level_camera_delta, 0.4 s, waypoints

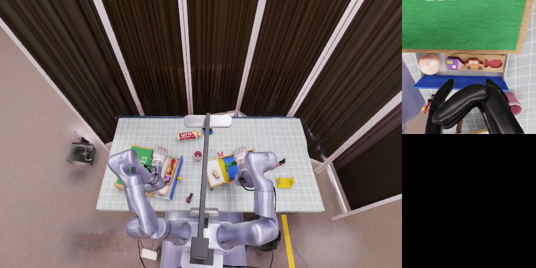R 221 1165 500, -11 98 -18, -20 16 97, 21, tips -26 95 104, -49 113 133, -43 80 79, -55 82 65, -70 76 55. L -247 1164 509, 9 99 -7, 22 5 97, 49, tips 29 88 119, 51 124 139, 44 69 83, 55 73 67, 70 70 57. Camera 1348, -1 86 51, 100 1 0

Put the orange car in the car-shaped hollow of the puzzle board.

R520492509500498500479t499500502i500499500l500500500 L500498502501500500500t500501499i500500500
